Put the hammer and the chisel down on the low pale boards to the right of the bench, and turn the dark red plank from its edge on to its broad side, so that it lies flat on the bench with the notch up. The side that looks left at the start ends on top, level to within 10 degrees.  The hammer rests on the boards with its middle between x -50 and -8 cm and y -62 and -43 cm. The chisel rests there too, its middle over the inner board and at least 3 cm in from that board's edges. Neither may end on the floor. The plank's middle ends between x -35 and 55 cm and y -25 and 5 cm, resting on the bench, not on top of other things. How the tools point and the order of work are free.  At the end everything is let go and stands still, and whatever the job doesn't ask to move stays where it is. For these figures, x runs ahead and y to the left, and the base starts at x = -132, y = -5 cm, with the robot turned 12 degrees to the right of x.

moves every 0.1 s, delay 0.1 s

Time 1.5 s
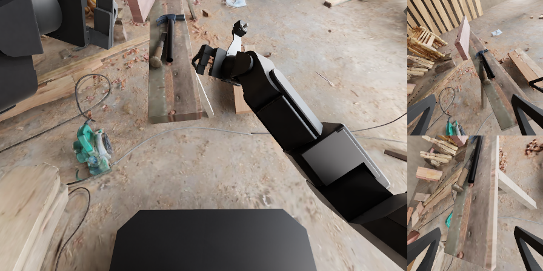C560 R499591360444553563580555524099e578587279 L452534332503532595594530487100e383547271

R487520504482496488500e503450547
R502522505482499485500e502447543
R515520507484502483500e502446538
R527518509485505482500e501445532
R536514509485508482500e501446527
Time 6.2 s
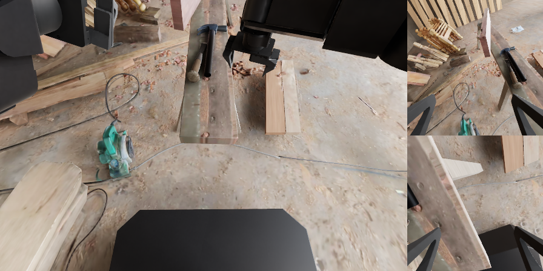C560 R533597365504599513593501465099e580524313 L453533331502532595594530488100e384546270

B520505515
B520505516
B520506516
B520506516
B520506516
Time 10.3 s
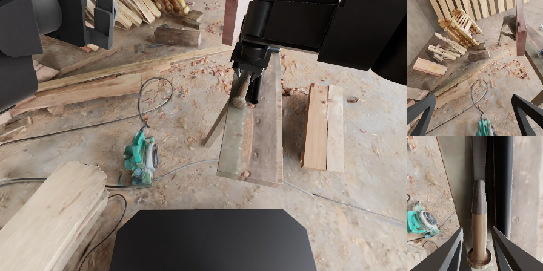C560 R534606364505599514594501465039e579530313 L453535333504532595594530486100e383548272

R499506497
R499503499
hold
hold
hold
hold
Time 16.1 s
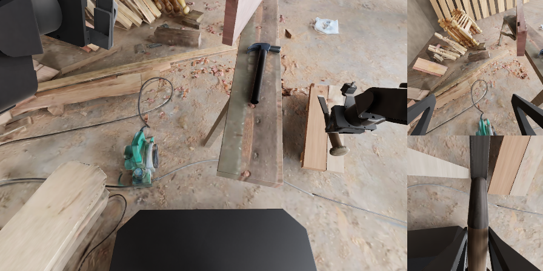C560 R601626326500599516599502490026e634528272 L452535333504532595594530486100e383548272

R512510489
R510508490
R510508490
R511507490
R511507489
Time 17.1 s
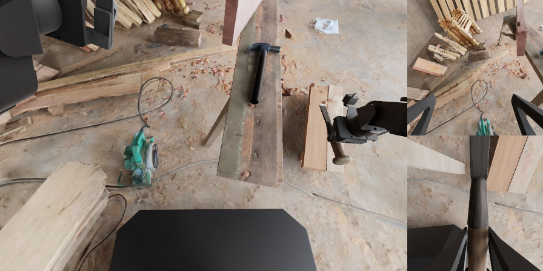C560 R605632321500599515600501491026e635530269 L452535333504532595594530486100e383548272

R506501495
R506501495
R504501496
R502501498
hold
hold
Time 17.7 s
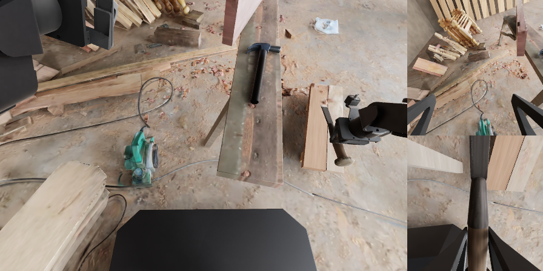C560 R606632320501599514600500490026e635529269 L452535333504532595594530486100e383548272

B506499498
B511498497
B516497496
B519496495
B520496495
B520496494
B520496494
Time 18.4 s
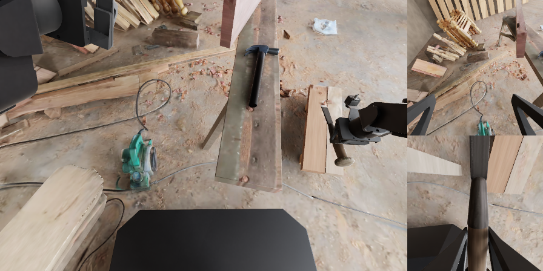C560 R607627320501599514600500491026e637524269 L453530331503532595594530487100e385542270

B520496495
B520496495
B520496495
B520496495
B520496494
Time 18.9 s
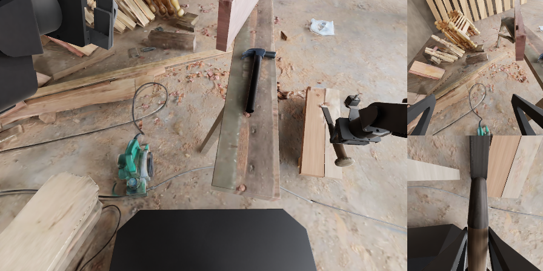C561 R607633319501599514600500491026e636530269 L453536331503532595594530487100e384548270

B520496494
B521496494
B521496494
B521496495
B520496495
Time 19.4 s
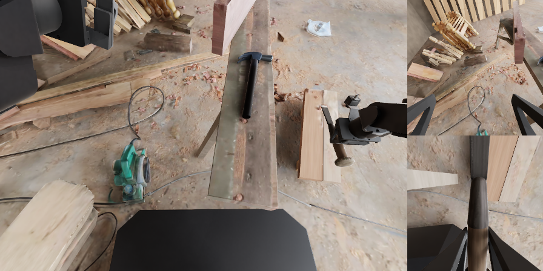C560 R609630320501599514600500491026e638528270 L455533333503532595594530487100e386546271

B520496495
B520496495
B520496494
B520496494
B520496494
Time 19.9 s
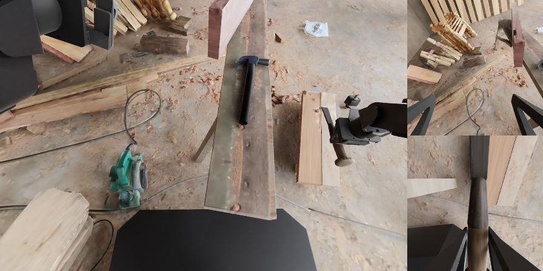C561 R606632317501599514600500490026e635529267 L452535330503532595594530486100e383547269

B520496494
B520496495
B520496495
B520496495
B520496495
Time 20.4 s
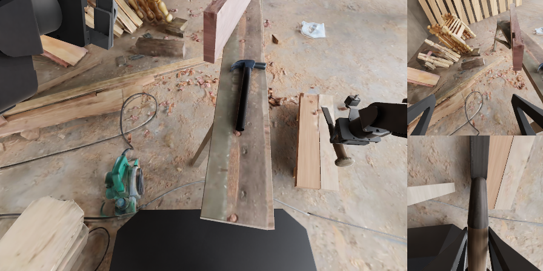C561 R606631319501599514600500490026e635529268 L452534332503532595594530486100e383547271

B521496494
B521496494
B521496494
B520496495
B520496495
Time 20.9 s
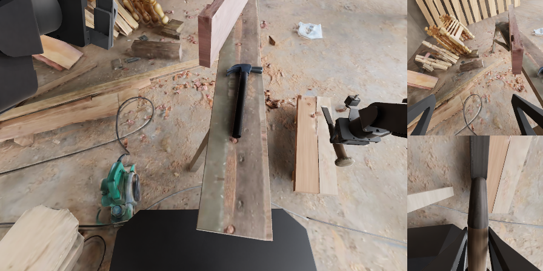C560 R603627320501599514600500490026e633525269 L450530332503532595594530487100e380543271

B520496495
B520496494
B520496494
B520496494
B520496495
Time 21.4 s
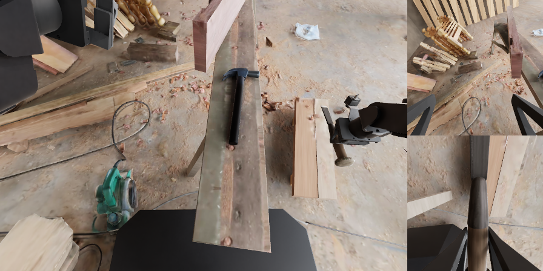C560 R608629321501599514600500490026e637526270 L454532334503532595594530486100e385545273

B520496495
B520496495
B520496495
B520496494
B520496494
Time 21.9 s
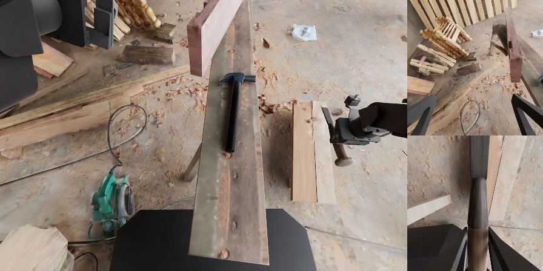C561 R603633324501599514600500491026e632530273 L449536336503532595594530487100e380548275

B521496494
B521496494
B521496495
B520496495
B520496495
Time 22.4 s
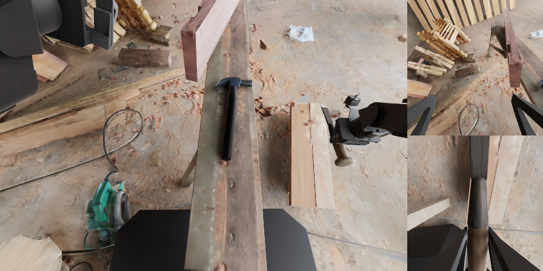C560 R608630316501599514599500489026e636527265 L454533330504532595594530486100e384545270

B520496495
B520496494
B520496494
B520496494
B520496495
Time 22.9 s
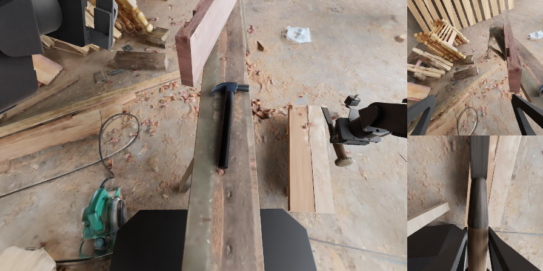C560 R607631319501599514599500490026e636528269 L453534333504532595594530486100e384547272

B520496495
B515497496
B510498497
B506499499
hold
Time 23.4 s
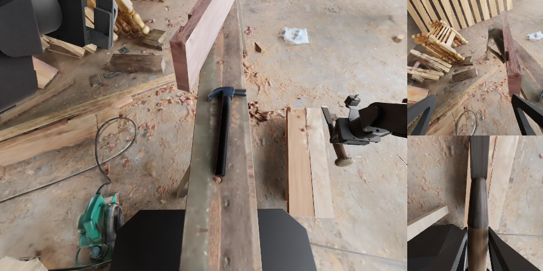C560 R608634320501599514600500491026e637532270 L454537333503532595594530487100e385550272

hold
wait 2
R500507500e500507500 L500508500e500507500
R500514500e500514500 L500515500e500514500
R499519500e500519501 L500522499e500520500
R496517504e500519503 L499523500e500522503
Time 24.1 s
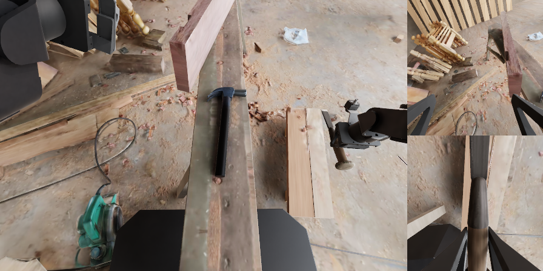C560 R609636317502599513599499490026e637531268 L454537332504531595594531486100e384549271

R493515507e500520504 L499521501e500522508
R493520511503499501490e501526503 L500523502e500529508
R495526505e501529502 L500533500e500533505
R496525502e501527502 L499530500e500530505
R496522502e501524502 L500525501e500526507
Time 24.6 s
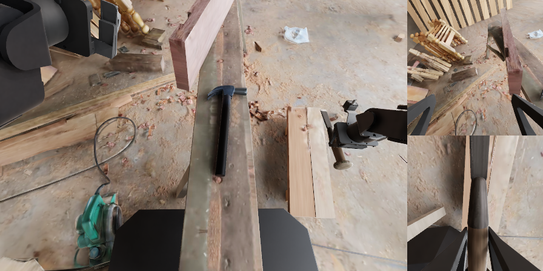C560 R609633319502599514599500489026e636530268 L454535334505532595594531485100e384547273

R496519503e501522502 L500523501e500525506
R496517504e501520502 L500521501e500523506
R496515506e501519502 L500522501e500523504
R497513501e501515503 L499522500496499500500e500518507
R495503504e502506504 L500506502e500510513
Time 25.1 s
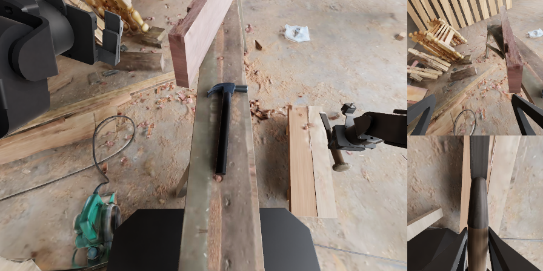C560 R612641317502599513599499490026e639537268 L456543331503533594594531486100e387555267

R495503512503498500490e502510502 L501505503504500500500e500514510
R497511501e502513502 L501526498495500499500e500519507
R494506501e502507504 L501511501e499511512
R493505509503498501490e502510502 L501505502504500500500e499514509
R496509503e502512501 L500524498496500500500e499517507
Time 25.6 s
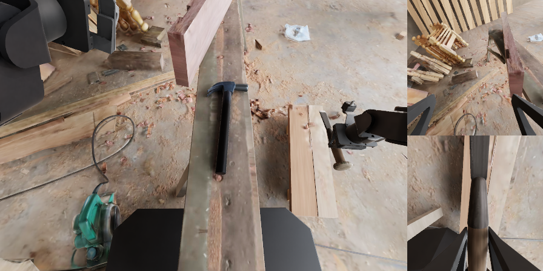C560 R612640318503599514600498491026e639536268 L456540332503529596594531488100e387553269

R495505501e502506503 L501510501e499510512
R496504509503498501490e502509502 L500504502503500500500e499513509
R497508502e502510502 L500521498495500500500e500516507
R495502501e502504504 L500506500e499507512
R495500502e502503504 L500503501e499506513
